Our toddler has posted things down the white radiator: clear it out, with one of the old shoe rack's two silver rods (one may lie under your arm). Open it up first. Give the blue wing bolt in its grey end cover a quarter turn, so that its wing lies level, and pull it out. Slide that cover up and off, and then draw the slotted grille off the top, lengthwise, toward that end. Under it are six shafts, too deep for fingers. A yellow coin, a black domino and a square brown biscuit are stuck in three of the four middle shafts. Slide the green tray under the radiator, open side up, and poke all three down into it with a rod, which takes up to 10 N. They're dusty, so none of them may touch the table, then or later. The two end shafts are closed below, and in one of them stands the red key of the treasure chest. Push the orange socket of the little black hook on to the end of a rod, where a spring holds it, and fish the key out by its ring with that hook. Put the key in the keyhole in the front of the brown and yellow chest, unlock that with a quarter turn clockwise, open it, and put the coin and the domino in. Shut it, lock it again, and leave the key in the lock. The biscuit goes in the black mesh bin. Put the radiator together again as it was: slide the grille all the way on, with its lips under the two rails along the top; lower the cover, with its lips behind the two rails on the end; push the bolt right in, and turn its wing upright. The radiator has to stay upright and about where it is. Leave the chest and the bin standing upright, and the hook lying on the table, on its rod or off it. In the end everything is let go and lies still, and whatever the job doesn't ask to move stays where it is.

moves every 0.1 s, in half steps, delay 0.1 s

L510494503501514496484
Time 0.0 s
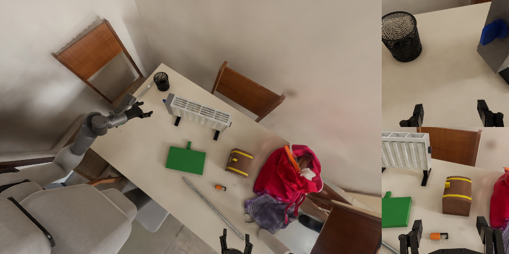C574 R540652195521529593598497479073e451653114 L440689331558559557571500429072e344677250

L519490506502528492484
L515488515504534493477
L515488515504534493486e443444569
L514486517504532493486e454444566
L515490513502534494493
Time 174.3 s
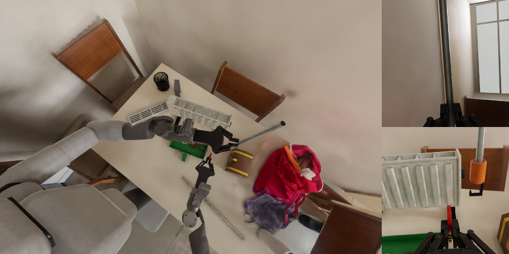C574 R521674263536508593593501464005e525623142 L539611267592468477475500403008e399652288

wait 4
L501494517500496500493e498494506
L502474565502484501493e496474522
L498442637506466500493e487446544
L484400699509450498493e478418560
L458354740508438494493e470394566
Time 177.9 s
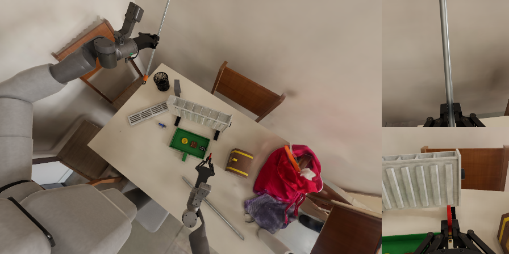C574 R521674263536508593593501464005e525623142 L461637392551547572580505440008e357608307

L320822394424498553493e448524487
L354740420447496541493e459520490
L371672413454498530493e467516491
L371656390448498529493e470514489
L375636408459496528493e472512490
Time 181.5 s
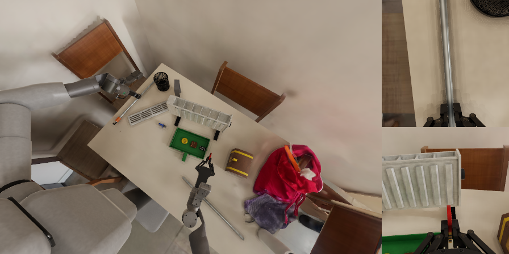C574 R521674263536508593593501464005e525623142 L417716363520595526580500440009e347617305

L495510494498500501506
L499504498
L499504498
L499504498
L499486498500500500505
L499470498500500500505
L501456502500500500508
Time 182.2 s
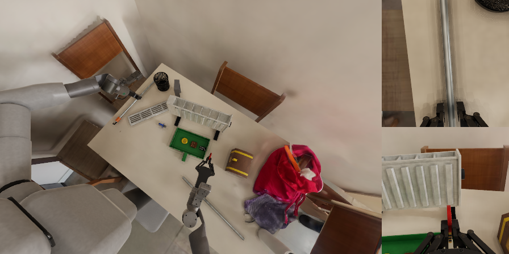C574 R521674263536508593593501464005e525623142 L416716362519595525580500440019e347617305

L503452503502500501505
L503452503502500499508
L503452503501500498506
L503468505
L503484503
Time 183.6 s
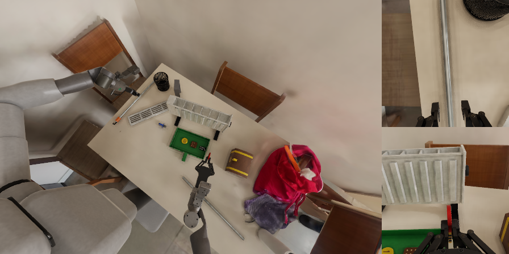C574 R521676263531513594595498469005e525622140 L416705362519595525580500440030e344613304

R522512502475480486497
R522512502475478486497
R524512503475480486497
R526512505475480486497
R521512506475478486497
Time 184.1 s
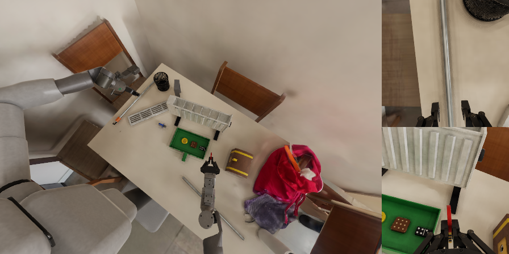C574 R524682263514534593598482492005e524614135 L416705362519595525580500440030e344613304

R524512505475480485497
R524512505475480485497
R521512506475478486497
R521512508475478486497
R523512509475478486497
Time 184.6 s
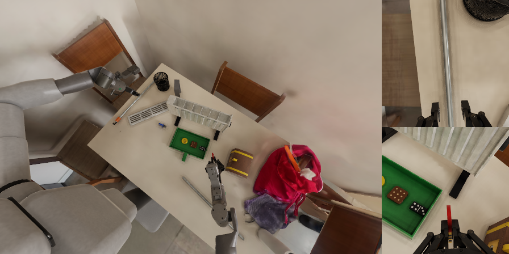C574 R528687263501556583594472518005e525613137 L416705362519595525580500440030e344613304

R521512508475478486497
R521512508475478486497
R518512509474478488497
R520512510474480488497
R520512510475478486497
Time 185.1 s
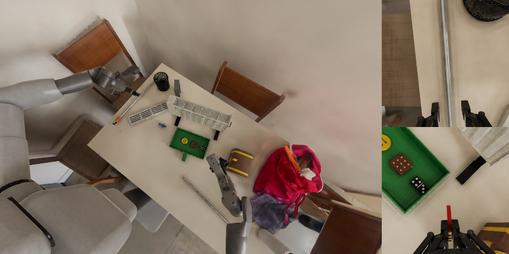C574 R532692263492575566585470544005e528615145 L416705362519595525580500440030e344613304

R519514507475478486497
R519516507474478488497
R519516507474478488497
R519516507475480486497
R511510505486488492497
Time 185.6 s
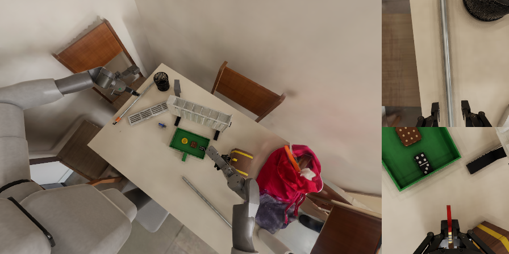C574 R536697264490589544570475567005e532615158 L416705362519595525580500440030e344613304

R509508505487488494497
R512514501481484493497
R510512507484486491497
R509510505486488492497
R510512501483488493497
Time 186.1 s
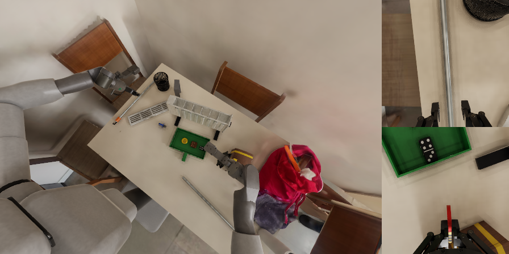C574 R538700265492595529560481578005e533614169 L416705362519595525580500440030e344613304

R510510503485488494497
R509508505487490494497
R508508502489490495497
R506508502489490495497
R506508502489492495497
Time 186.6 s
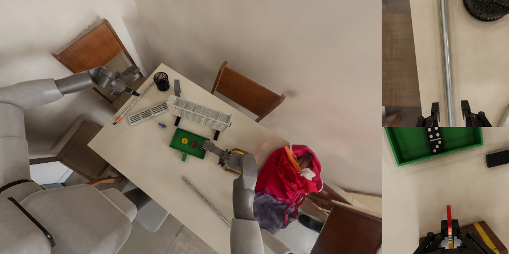C574 R540702265494598517551488585005e532613178 L416705362519595525580500440030e344613304

R505506504491492495497
R508506502491492495497
R506506500493494496497e496482528
R506506502491492495497e496478530
R510504501489492495497
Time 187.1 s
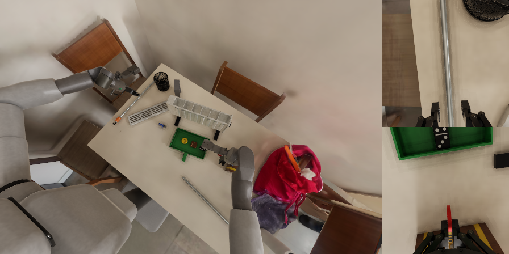C574 R541704265497600509545494589005e531612184 L416705362519595525580500440030e344613304

R508506502489492495497
R508508500491492495497
R508508500491492495497
R508506500491492495497e491482531
R504504501495496496497e493482523
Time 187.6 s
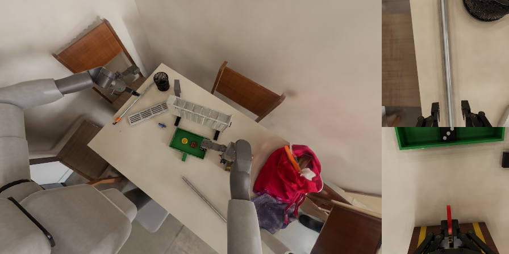C574 R543705265500600500538500592005e530610191 L416705362519595525580500440030e344613304

R506498502
hold
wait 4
R505502497
R509502496499500498497
R509502496
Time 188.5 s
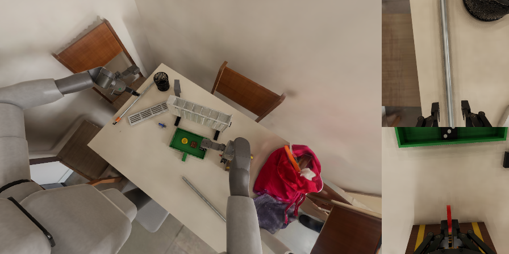C574 R544705265502600499537501593005e529608194 L416705362519595525580500440030e344613304

R509502496497500495496
R510502495498500493496e497482510
R508502494497498495496e495478511
R508500494
R507502496499500498496
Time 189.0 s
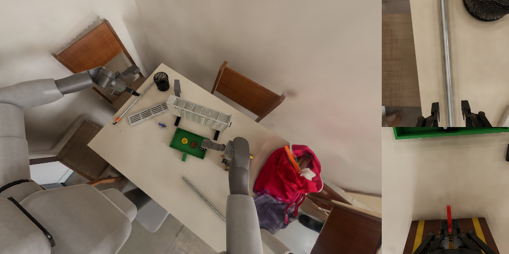C574 R545706264505600497537501593005e528606195 L416705362519595525580500440030e344613304

R509502496
R510502495499500496496
R512502495e496486505
R510502495e496484507
R512500495
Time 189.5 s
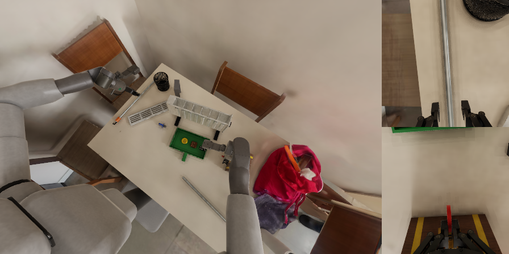C574 R547706263507600497537501593005e528604196 L416705362519595525580500440030e344613304

R512502493
R509502496
R507500496
R507500498
hold
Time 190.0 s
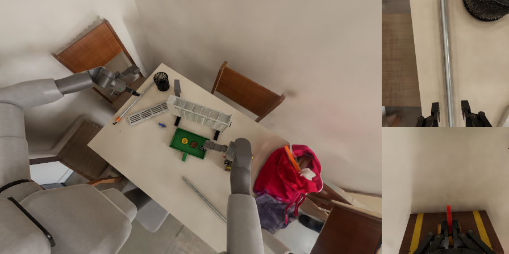C574 R549706263507600496537501593005e528603195 L416705362519595525580500440030e344613304

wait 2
R501502498510500495496
R500502500519500491496
R498500499526500491496
R497500497526498491496
R495500496526498491496
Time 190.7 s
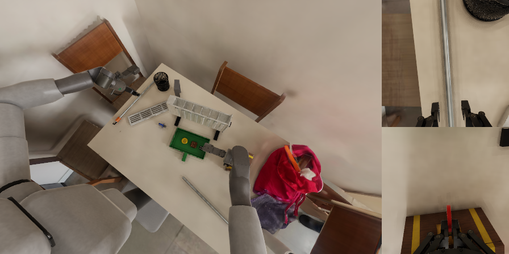C574 R549706263513599510537485592005e530602187 L416705362519595525580500440030e344613304

R495500496524500490497
R495502496524500490497
R494502498526500491497
R494502498526498491496
R495502496526498491497
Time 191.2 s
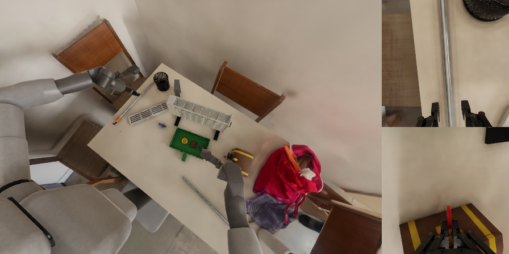C574 R549706263523592532534462586005e533604173 L416705362519595525580500440030e344613304

R495500496526500491497
R495502496526500491497
R495502496524500490497
R495502496524500490497
R495502496526500491497
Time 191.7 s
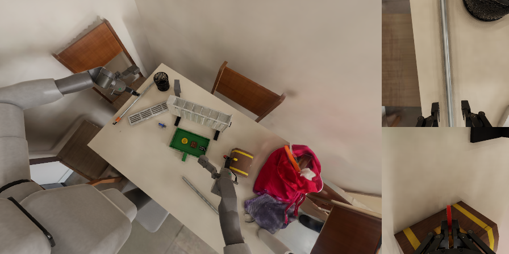C574 R549706263531580552529440574005e532608162 L416705362519595525580500440030e344613304

R494502498526498491497
R494502498524498490497
R496502499524500490497
R496502499526500491497
R497502497526500491497
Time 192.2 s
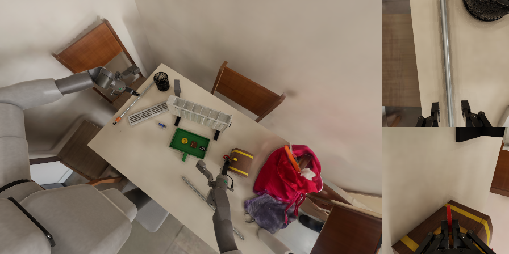C574 R549706263538563568523422559005e531612156 L416705362519595525580500440030e344613304

R497502497525498493497
R496502499523500492497
R498502499524500490497
R498502499526500489497
R498502499526500491497
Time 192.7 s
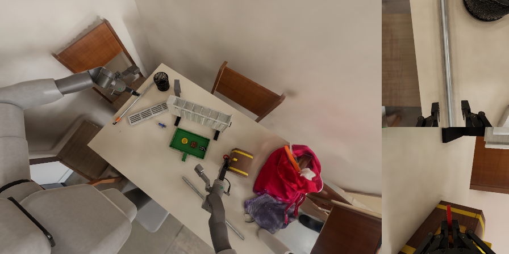C574 R549706263542542581515409540005e531618156 L416705362519595525580500440030e344613304

R498502501524500490497
R498502501526500491497
R498502501526500491497
R498502501526500489497
R498502501526500489497
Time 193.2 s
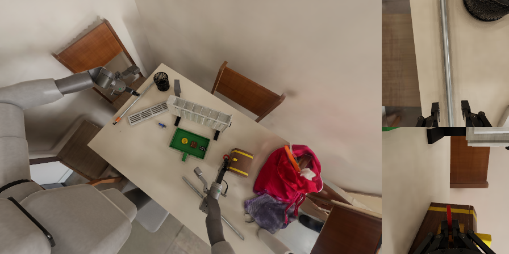C574 R549706262545519587506402518005e530627159 L416705362519595525580500440030e344613304

R498502501514500494497
hold
hold
hold
R498500501500498500514
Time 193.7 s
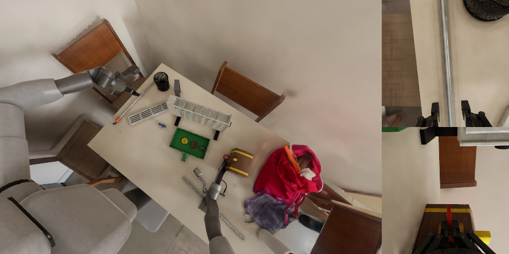C574 R549706263545509589502400509005e528632161 L416705362519595525580500440030e344613304

R498500499500498500509
R500500500499500502507
hold
hold
hold
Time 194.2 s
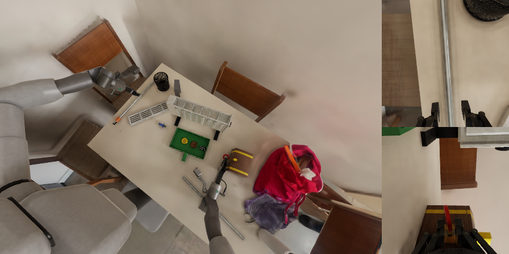C574 R549706263545510589503400509014e528632161 L416705362519595525580500440030e344613304

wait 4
R495500488
R490498478
R487496473501500502508
R484494475501500504508
R484492477503500505506
R485486479504500509507
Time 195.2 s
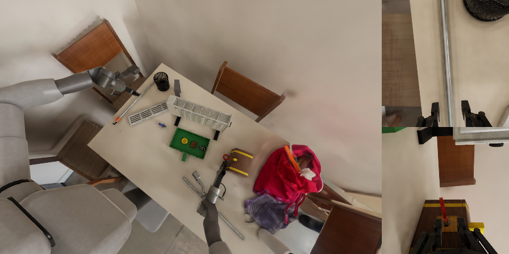C574 R547704258545509589505400508021e528630157 L416705362519595525580500440030e344613304

R485482481503500511506
R488476484505502512500
R487476486504502514500
R489476487504502514500
R493478490505500510500
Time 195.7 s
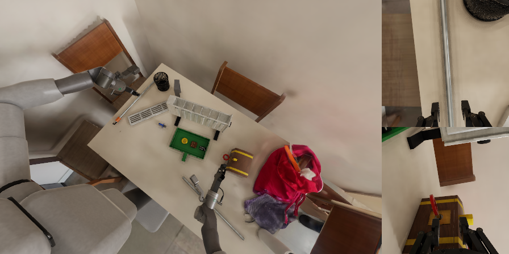C574 R543699254545511589516401504027e528626151 L416705362519595525580500440030e344613304

R492478491507500512505e494492471
R491476489506502514505e492488469
R490476485506502516500
R490476485508502517500
R496482491505502510500
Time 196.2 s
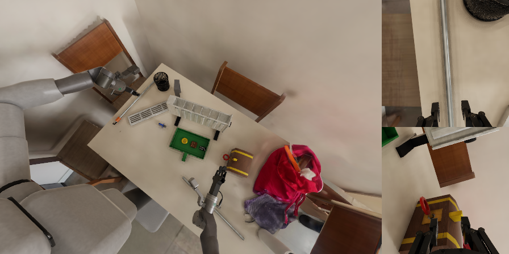C574 R541694251544512589528404499031e527622145 L416705362519595525580500440030e344613304

R498480493509502519500
R498476493512504531500
R504476495515504534505
R506480500515504534505
R514488502513504533500
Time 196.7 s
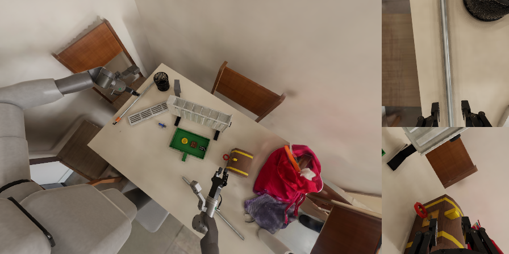C574 R541689249544514589550414489034e526618140 L416705362519595525580500440030e344613304

R515492506515504534500
R521496508515504534500
R523500509513504533500
R526500510514504531500
R524500511514504531500
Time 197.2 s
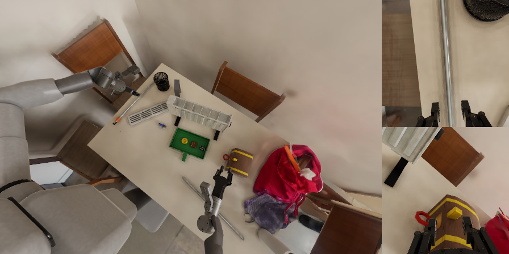C574 R544688251542516589574437477036e525617139 L416705362519595525580500440030e344613304

R514500508509502519500
R512500508508500517500
R514504508510502522500
R517500507509502519500
R512502508507502519500
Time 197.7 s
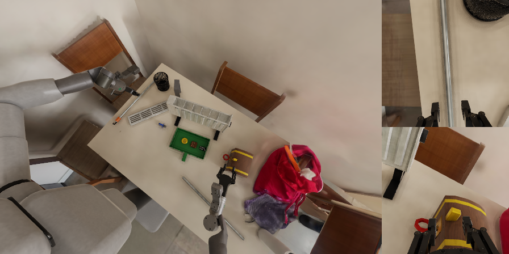C574 R548688253540516590585456470036e526618140 L416705362519595525580500440030e344613304

R515502506507502519500
R512500508508502517500
R511500505506502514500
R508502507507502512500
R511502505507502512500
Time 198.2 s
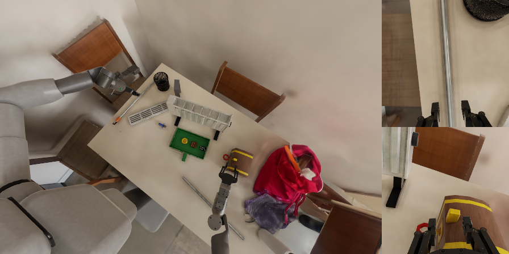C574 R551689254539517590590473466036e526618140 L416705362519595525580500440030e344613304

R507502504505500512500
R508504502505500512500
R509504505505502512500
R507504504504502509500
R505502504504500509500
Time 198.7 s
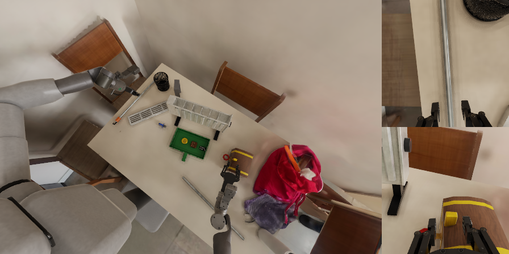C574 R553689255538517591592485464036e526619141 L416705362519595525580500440030e344613304

R508504502503502511500
R508504502505502512500
R507502506505500512500
R507506504504500514500
R508502502504502509500
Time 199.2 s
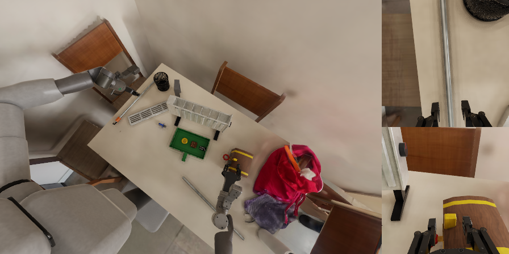C574 R554689256537517591593496463036e526619142 L416705362519595525580500440030e344613304

R504502501
hold
hold
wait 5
R501504504
R504506509
